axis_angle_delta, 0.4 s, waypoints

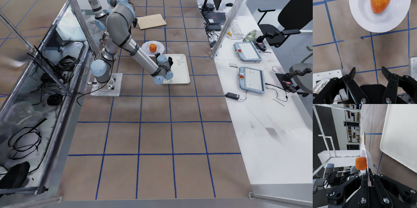R 438 -118 116, -32 93 -19, 6 -18 -98, 4. L 186 53 176, 0 0 -100, -14 -99 0, 81. Camera 420 -1115 1005, 2 48 -88, 100 -1 2

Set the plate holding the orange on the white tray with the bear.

right position: 13.4 -9.6 0.3; rotation: 0.03 0.02 -1.00 3.4; gripper: 0.0
left position: 0.0 0.0 0.0; gripper: 8.1
